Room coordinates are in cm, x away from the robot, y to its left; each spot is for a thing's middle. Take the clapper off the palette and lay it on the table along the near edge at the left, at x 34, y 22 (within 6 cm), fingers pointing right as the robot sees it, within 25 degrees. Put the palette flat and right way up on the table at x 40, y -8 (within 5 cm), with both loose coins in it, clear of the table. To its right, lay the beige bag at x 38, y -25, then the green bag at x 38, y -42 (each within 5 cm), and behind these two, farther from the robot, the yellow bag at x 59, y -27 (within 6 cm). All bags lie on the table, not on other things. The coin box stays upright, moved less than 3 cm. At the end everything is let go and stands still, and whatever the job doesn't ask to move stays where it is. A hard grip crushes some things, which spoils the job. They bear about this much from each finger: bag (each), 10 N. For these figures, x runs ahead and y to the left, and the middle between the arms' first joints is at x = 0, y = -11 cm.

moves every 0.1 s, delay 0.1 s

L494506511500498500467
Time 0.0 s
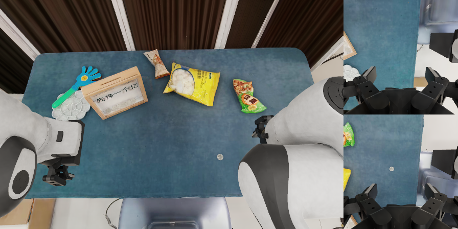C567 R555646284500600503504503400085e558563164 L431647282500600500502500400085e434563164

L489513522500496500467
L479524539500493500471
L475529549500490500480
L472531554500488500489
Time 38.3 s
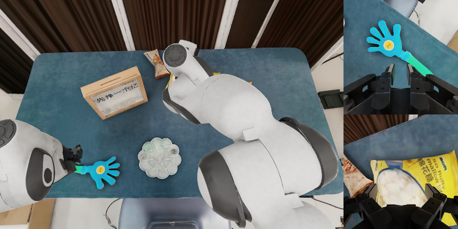C567 R512705392513589544593504465085e537597267 L412686286500600501415500448022e436555192

R506516547504494495500
R504513536503496497500
R501506516
R499502505
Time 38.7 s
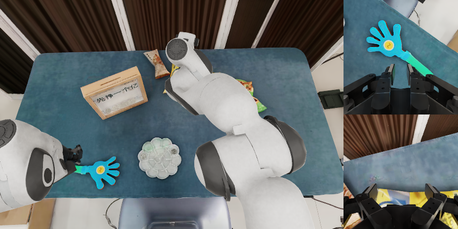C567 R515710410515585551596500472085e537614275 L412686286500600501415500448022e436555192

R498500498
hold
hold
hold
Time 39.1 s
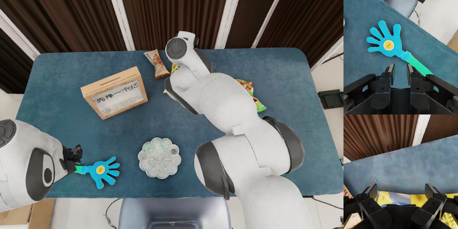C567 R515710410515585551596500472085e538616276 L412686286500600501415500448022e436555192

hold
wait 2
R504503512
R508506524
R509519527
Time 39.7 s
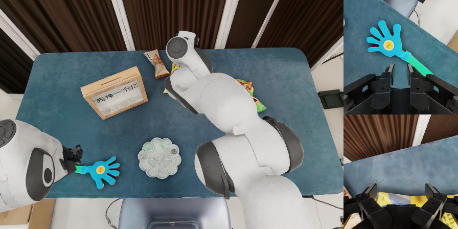C567 R516711412514585550596500472085e538619276 L412686286500600501415500448022e436555192

R505529521
R498532508
R498527502
R498514495
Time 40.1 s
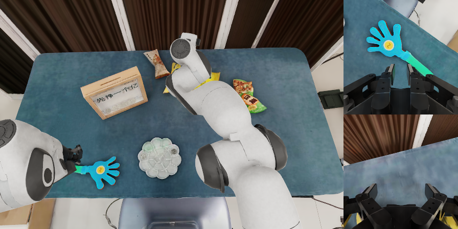C567 R518723418514585550596500472085e540636279 L412686286500600501415500448022e436555192

R497505492
R496501485497499500500
R496501482494498501500
R496500473487495503500
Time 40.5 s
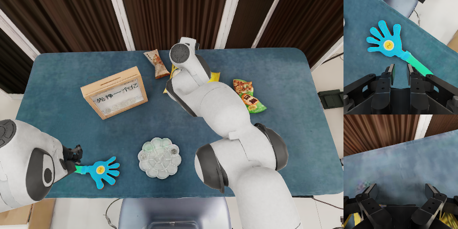C567 R517725414513587548596500474085e540633279 L412686286500600501415500448022e436555192

R496499466482492504500
R497498459477491504500
R497497461477491504500
R499500462478491503500
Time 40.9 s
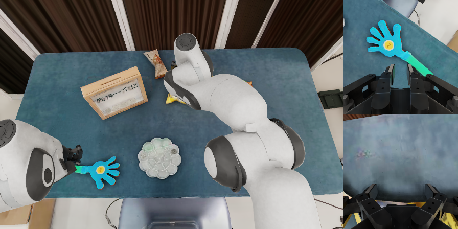C567 R515724400505597524599499485085e544622279 L412686286500600501415500448022e436555192

R501501463479491503500
R502501463486490501500
R503500464493490501500
R504500465499491500500
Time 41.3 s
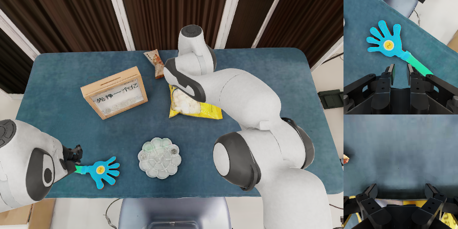C567 R515724385500600500600500499085e548618278 L412686286500600501415500448022e436555192

R506500467500493500500
R505500483500496500500
R502501495
R501501503
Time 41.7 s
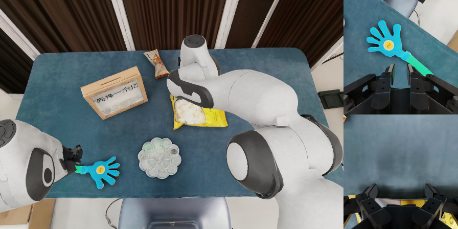C567 R516724374500600499600500508085e552606275 L412686286500600501415500448022e436555192

hold
hold
hold
R500487501
R500474501
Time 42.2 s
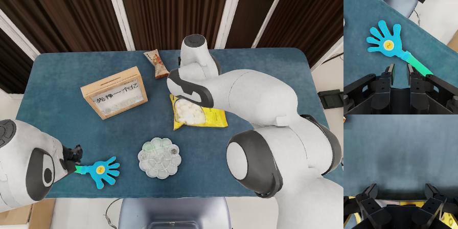C567 R517723375500600499600500508085e552606275 L412686286500600501415500448022e436555192

R495463504503499501483
R491463507506497502483
R475478521512493505487
R462488535518490507500
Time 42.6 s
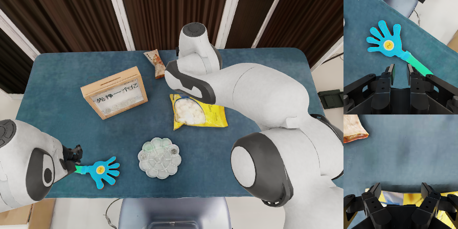C567 R513709379498600506599502512070e552601273 L412686286500600501415500448022e436555192

R454499544523488508500
R453504545524487507500
R455504545524488505500
R457503545523490504500
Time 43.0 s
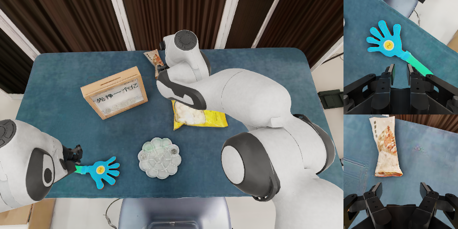C567 R494708396483592536595505531067e548608275 L412686286500600501415500448022e436555192

R466502536516493502500
R475502528511496501500
R490499515505499500500
R497498505
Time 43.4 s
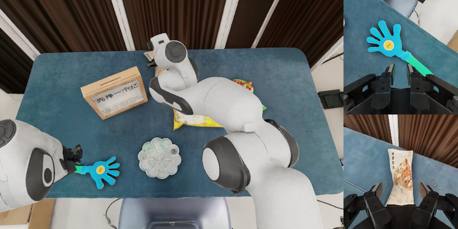C567 R481709409476582552591500541067e542622278 L412686286500600501415500448022e436555192

hold
R502499500
hold
hold
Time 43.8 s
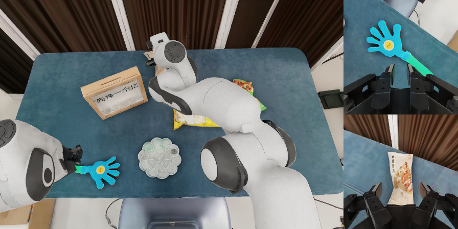C567 R481708410476581553591500541067e541625279 L412686286500600501415500448022e436555192

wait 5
R498503509
R496507517
R495519516
R496528508
R499527502
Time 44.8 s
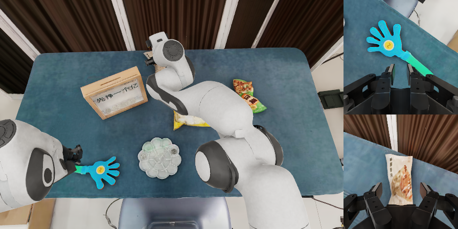C567 R479714414477582553592500540067e538634279 L412686286500600501415500448022e436555192

R501519503
R501512503
R499510501
R499506500500500500478
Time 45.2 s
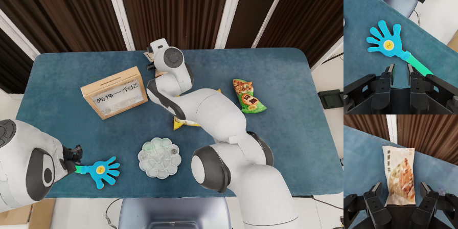C567 R479722414477581553592500540067e537643278 L412686286500600501415500448022e436555192

R500501501500500500478
R501498502500500500482
R501500501499500500491
hold
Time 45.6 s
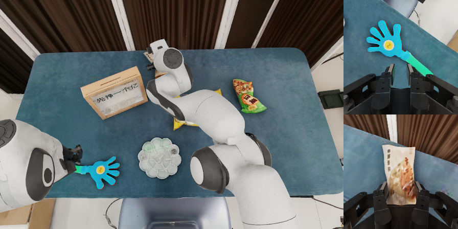C567 R479722414477581553592500540046e536645278 L412686286500600501415500448022e436555192

hold
R500488500
R500476500
R501466500
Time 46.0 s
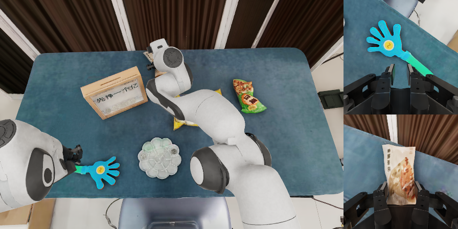C567 R479720414477581553591500540045e536643278 L412686286500600501415500448022e436555192

R502468499
R501486498
R500498498
R501503499
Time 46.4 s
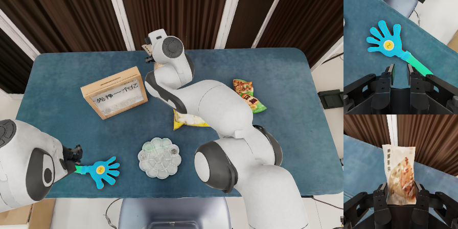C567 R479710414477582553591500540045e538633279 L412686286500600501415500448022e436555192

hold
R501498501
hold
hold
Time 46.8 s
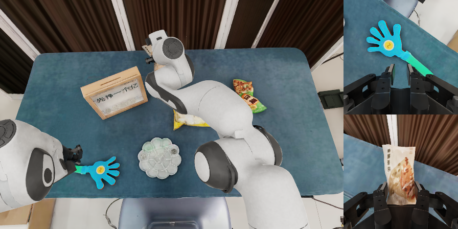C567 R479710414477582553591500540045e538633279 L412686286500600501415500448022e436555192

hold
hold
R505495488499503500500
R509491476498505500500
R517485457497509500500
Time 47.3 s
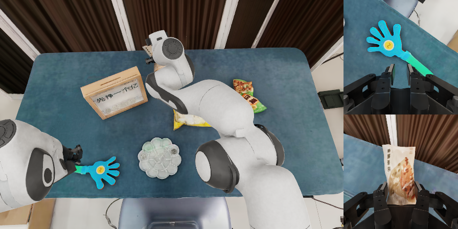C567 R480709412478582552593501538045e539629278 L412686286500600501415500448022e436555192

R514490468498507500500
R516490461497508499500
R520488453496513500500
R527482437495517499500
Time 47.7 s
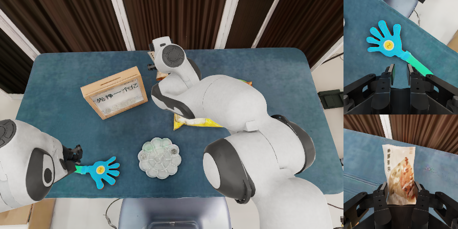C567 R486705397484585551597502526045e540606272 L412686286500600501415500448022e436555192

R526481435496518499500
R524488437496519499500
R525493438497520499500
R527492438498520498500
